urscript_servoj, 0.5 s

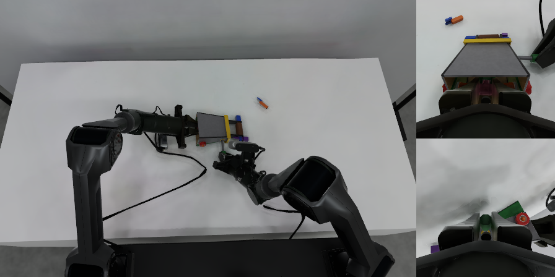R joints 40 135 -48 18 -42 34, 337 0 26, 65 42 -63, -10 87 48, 14. L joints -7 144 -83 -80 53 -37, 426 84 47, 12 -82 -56, -99 -11 -4, 16. Camera 20 38 954, 38 2 -93, -1 -100 -2
servoj([0.7065, 2.3590, -0.8410, 0.3156, -0.7359, 0.5932]) # right
rq_move(218) # right
servoj([-0.1225, 2.5055, -1.4439, -1.4034, 0.9289, -0.6377]) # left
rq_move(213) # left

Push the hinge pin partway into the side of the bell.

servoj([0.6637, 2.3766, -0.8909, 0.3191, -0.7333, 0.6136]) # right
rq_move(255) # right
servoj([-0.1373, 2.5118, -1.4280, -1.4005, 0.9571, -0.6374]) # left
rq_move(255) # left
